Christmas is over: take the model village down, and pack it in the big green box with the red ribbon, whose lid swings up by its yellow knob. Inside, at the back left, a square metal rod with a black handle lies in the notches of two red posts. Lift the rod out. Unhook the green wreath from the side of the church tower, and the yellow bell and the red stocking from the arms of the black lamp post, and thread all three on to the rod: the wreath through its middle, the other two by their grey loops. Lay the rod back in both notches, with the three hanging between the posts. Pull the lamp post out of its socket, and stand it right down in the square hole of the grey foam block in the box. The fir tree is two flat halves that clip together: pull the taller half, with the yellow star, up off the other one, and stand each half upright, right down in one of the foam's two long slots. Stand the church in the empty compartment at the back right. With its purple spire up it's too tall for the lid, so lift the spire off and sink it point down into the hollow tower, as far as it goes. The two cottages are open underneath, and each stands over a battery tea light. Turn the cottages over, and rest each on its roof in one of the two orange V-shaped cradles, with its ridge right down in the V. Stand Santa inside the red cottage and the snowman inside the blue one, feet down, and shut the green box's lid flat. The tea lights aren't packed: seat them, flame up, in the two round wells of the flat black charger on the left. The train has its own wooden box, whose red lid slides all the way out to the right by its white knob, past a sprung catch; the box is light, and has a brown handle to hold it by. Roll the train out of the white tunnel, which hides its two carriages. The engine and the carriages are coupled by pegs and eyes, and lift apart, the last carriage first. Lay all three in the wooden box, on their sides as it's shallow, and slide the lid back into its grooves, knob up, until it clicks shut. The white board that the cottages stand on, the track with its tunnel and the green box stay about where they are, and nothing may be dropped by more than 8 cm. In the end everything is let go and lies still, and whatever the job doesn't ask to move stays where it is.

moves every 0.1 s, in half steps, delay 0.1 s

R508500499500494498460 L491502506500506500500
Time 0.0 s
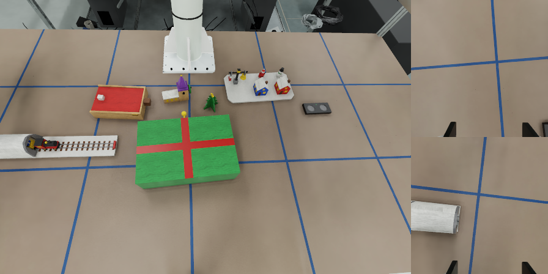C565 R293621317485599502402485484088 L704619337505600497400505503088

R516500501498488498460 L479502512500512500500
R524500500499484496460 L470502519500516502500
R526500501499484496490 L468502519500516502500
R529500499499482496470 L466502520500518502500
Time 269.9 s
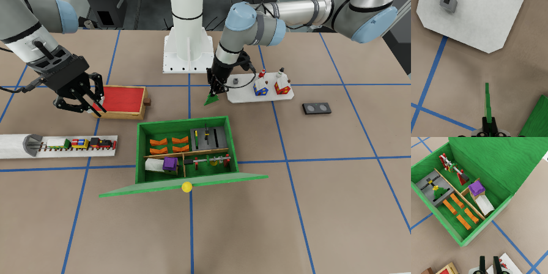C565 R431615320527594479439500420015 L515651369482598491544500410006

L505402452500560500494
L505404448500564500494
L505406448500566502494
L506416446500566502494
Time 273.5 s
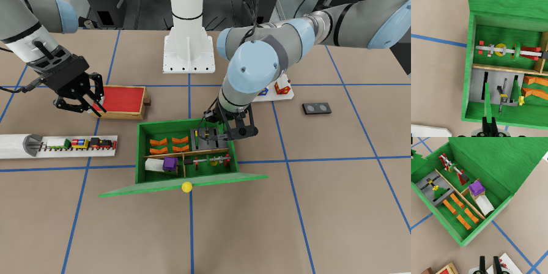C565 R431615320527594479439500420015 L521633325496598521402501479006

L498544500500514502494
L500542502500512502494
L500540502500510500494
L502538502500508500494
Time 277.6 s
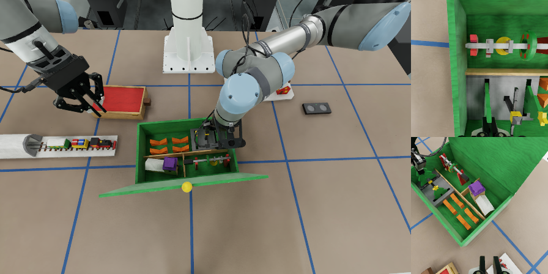C565 R431615320527594479439500420015 L520652327497598522401500487006

L500508502
L498508502
L498508502
L498508502
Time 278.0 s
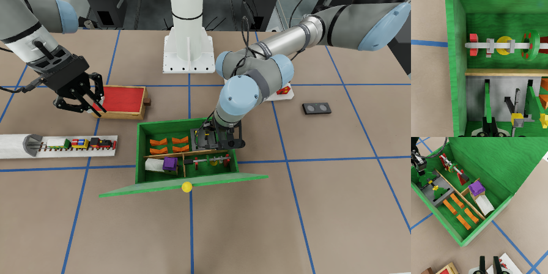C565 R431615320527594479439500420015 L520653328497598522401500487006

L500508500
L500508500
L500508500
L500508500
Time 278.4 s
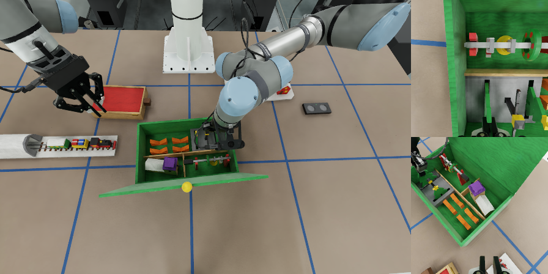C565 R431615320527594479439500420015 L520654328497598522401500487006

L500506500
L500506500
L498506500
L498506500
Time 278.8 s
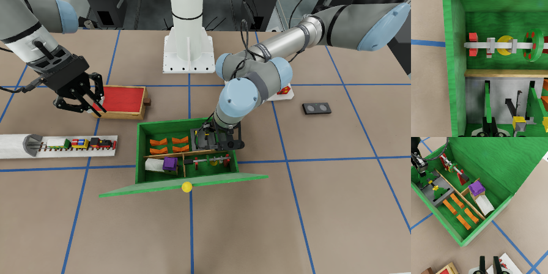C565 R431615320527594479439500420015 L520655328497598522401500487006

L498506500
L498506500
L500504500
hold
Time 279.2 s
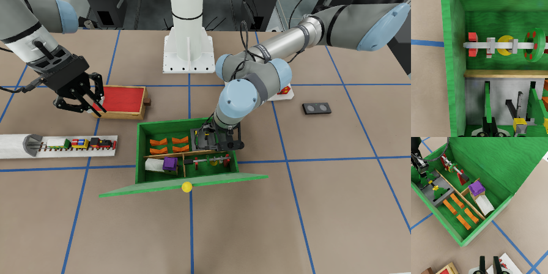C565 R431615320527594479439500420015 L520656328497598522401500487006

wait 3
L500504500
L498508500
L498510500
L498512500
L498510500
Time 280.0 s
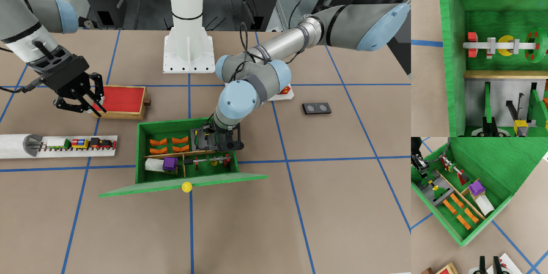C565 R431615320527594479439500420015 L520657328497598522401500487006

L498510500
L498508500502500502494
L498506500
L498506500
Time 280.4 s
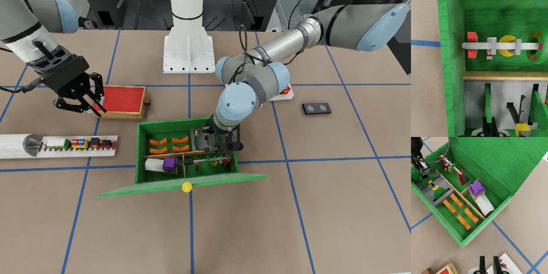C565 R431615320527594479439500420015 L520658328497598522401500487006

L498506500
L500506500
L500508500
L500508500
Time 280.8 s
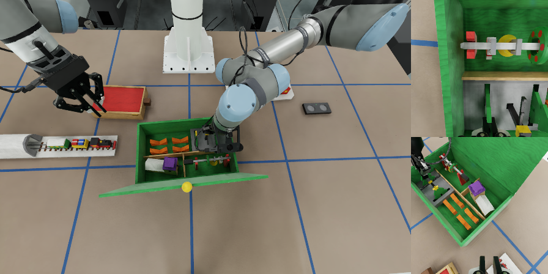C565 R431615320527594479439500420015 L520659327496597522401499487006

L500508500
L500508502
L500508500
L500506500
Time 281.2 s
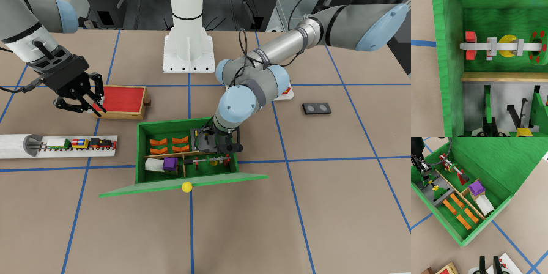C565 R431615320527594479439500420015 L520660327496597522401499487006

L500504500
hold
hold
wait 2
L500500500500500500514
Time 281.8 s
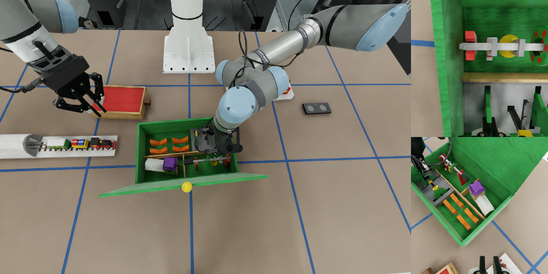C565 R431615320527594479439500420015 L520660327496597522401499487006

L500500500500500500509
L500500500500500500509
L500500500500500500509
L500500500500500500505
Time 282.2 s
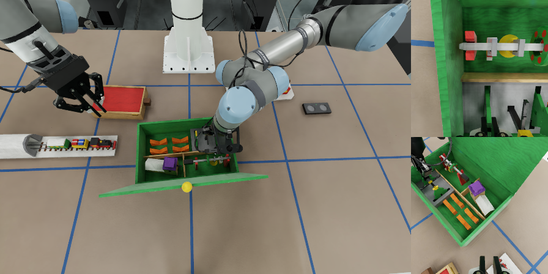C565 R431615320527594479439500420015 L520660327496597522401499487018

hold
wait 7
L501474494
L502446488
L506406487498502500540
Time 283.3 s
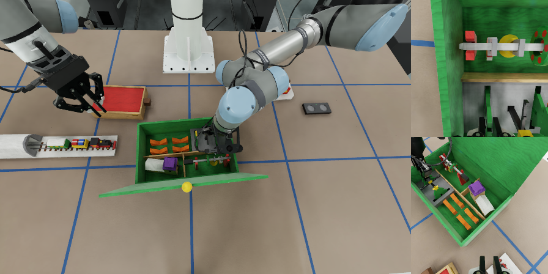C565 R431615320527594479439500420015 L520660328496597523401499487015

L509370485498504502540
L514388499498510502540
L521416510498516502540
L524448523498520502540
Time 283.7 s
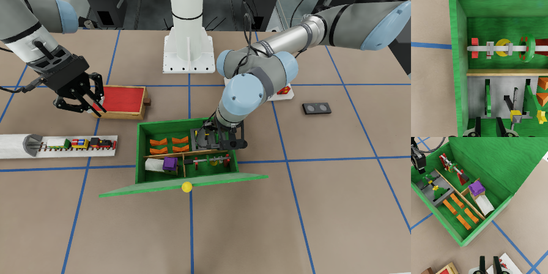C565 R431615320527594479439500420015 L521647327497597522401499490038

L529472530496522501538
L533486532495524503524
L524492525496520501521
L523496529498520502516
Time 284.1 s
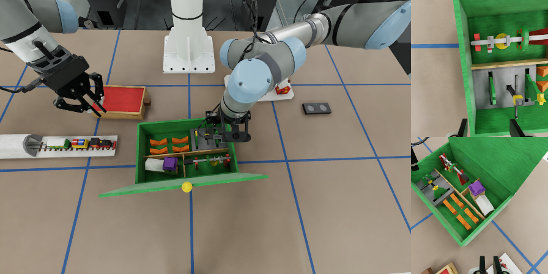C565 R431615320527594479439500420015 L525644330498598521400498499071

L523498531498520502505
L526498533498522502500
L530498536497524504500
L530498538497524504500
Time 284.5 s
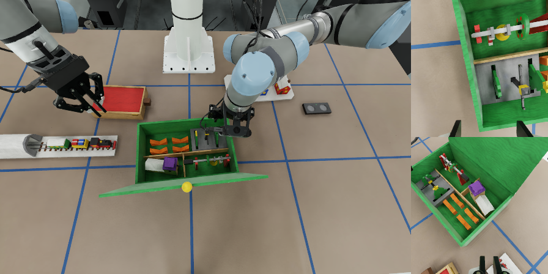C565 R431615320527594479439500420015 L528643334499598520400497507076

L523498529498520502500
L523498529498520502500
L525498531498520502500
L526498533496522501500
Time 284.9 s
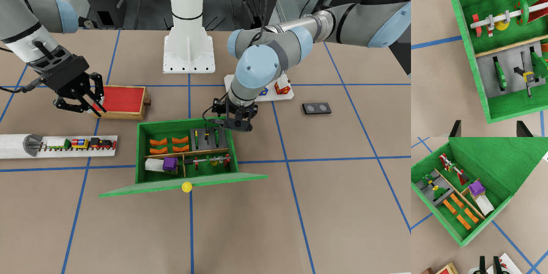C565 R431615320527594479439500420015 L531643337500598519401496516076

L528498536495524503500
L530498538495524503500
L523498529498520502500
L523498531498520502500
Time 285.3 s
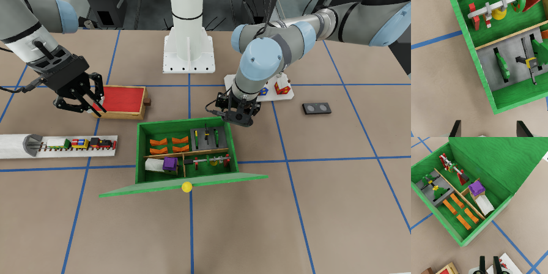C565 R431615320527594479439500420015 L534643342500598518403496526076

L523498531498520502500
L526498533498522502500
L528498536498524502500
L530498538497524504500
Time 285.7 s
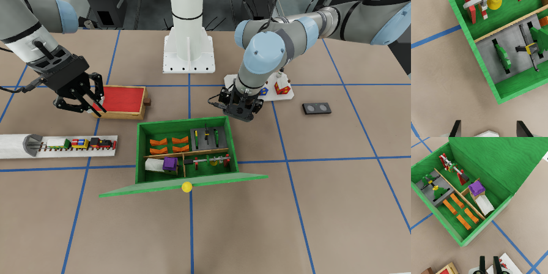C565 R431615320527594479439500420015 L537643345501599517406495534076

L523498529498520502500
L523498529498520502500
L523498531498520502500
L526498533495522503500
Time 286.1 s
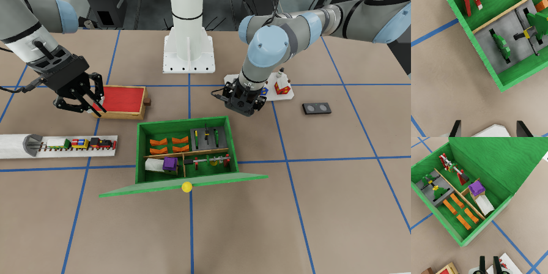C565 R431615320527594479439500420015 L540643349502599516409495542076

L528498536495524503500
L530498538495524503500
L523498529498520502500
L523498529498520502500
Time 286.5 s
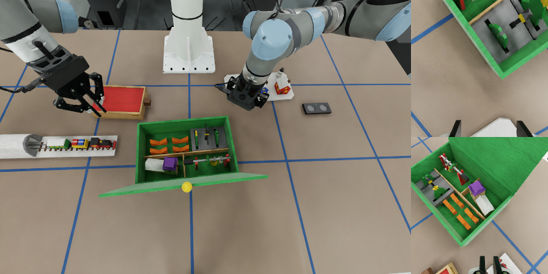C565 R431615320527594479439500420015 L544643354502599514414495550076

L523498529498520502500
L526498533498522502500
L528498536497524504500
L528498538495524503500
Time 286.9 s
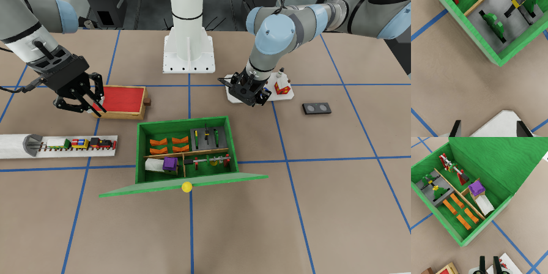C565 R431615320527594479439500420015 L547643357503599513418495558076

L521498528497520504500
L521498528498520502500
L523498529498520502500
L524498533496522501500
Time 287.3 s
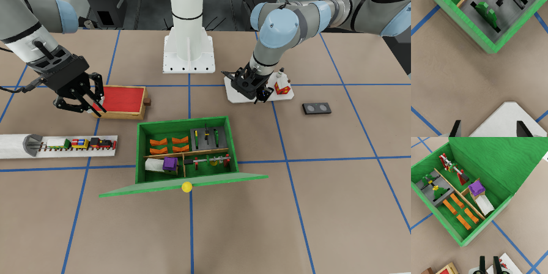C565 R431615320527594479439500420015 L550643361503599512424494565076

L528498536495524503500
L528498538495524503500
L521498528497520504500
L521500528498520502500
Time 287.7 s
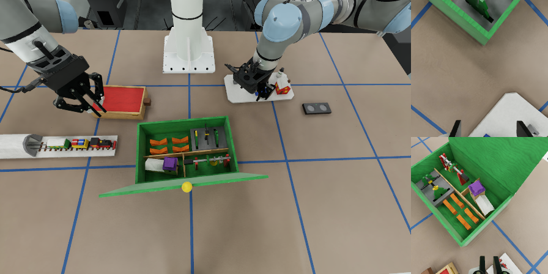C565 R431615320527594479439500420015 L553644365503599510430495572076

L523500529498520502500
L524502533498522502500
L528502536497524504500
L528502536495524503500
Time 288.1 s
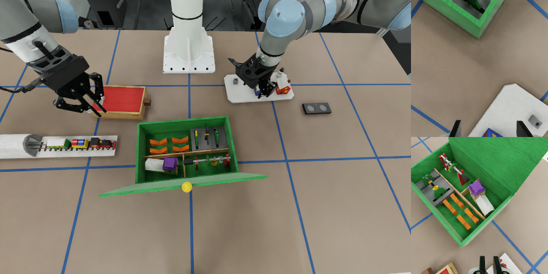C565 R431615320527594479439500420015 L556644369503600509437495577076

L521500528497520504500
L521502528497520504500
L521504528498520502500
L525506531498522502500
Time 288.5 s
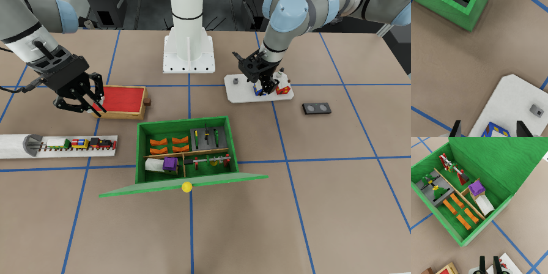C565 R431615320527594479439500420015 L559644373503600508444495583076

L526506533496524501500
L528508536495524503500
L521504528495520503500
L523506529497520504500
